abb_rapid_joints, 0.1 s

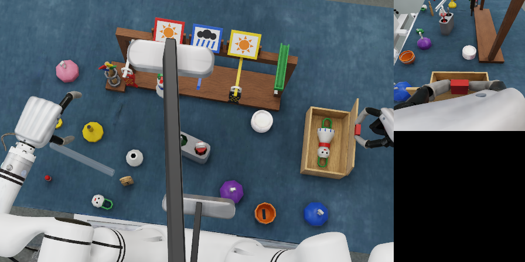R joints 19 -50 5 -85 -102 53 50, 353 -362 187, 3 78 -63, 100 -3 0, 26, tips -1 94 125, -16 117 151, -14 79 81, -30 80 71, -46 83 61. L joints -6 -56 2 -103 101 86 7, 297 327 239, 34 -59 -74, 87 -11 48, 95, tips 5 65 144, 15 153 149, 18 80 81, 34 81 71, 54 79 71. Camera -4 -1 1354, 26 3 -97, 11 -99 0
T_ROB_R: MoveAbsJ [19.5,-50.3,4.6,-84.8,-101.9,53.0,50.2], vmax, fine, tool0;
T_ROB_R: g_MoveTo 25.8;
T_ROB_R: Set_thumb [-1.3,94.0,124.8];
T_ROB_R: Set_index [-16.2,116.7,150.6];
T_ROB_R: Set_middle [-13.9,79.2,80.9];
T_ROB_R: Set_ring [-30.4,79.8,70.7];
T_ROB_R: Set_little [-45.9,83.0,61.2];
T_ROB_L: MoveAbsJ [-6.1,-56.1,1.7,-102.7,100.6,86.5,6.7], vmax, fine, tool0;
T_ROB_L: g_MoveTo 95.0;
T_ROB_L: Set_thumb [4.6,64.9,143.5];
T_ROB_L: Set_index [15.1,152.9,149.0];
T_ROB_L: Set_middle [17.9,79.8,81.5];
T_ROB_L: Set_ring [33.5,80.8,70.6];
T_ROB_L: Set_little [54.4,79.1,70.8];

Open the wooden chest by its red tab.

T_ROB_R: MoveAbsJ [18.8,-55.2,2.4,-73.6,-106.9,59.9,61.6], vmax, fine, tool0;
T_ROB_R: g_MoveTo 0.0;
T_ROB_R: Set_thumb [-1.4,94.0,124.8];
T_ROB_R: Set_index [-16.2,116.4,150.5];
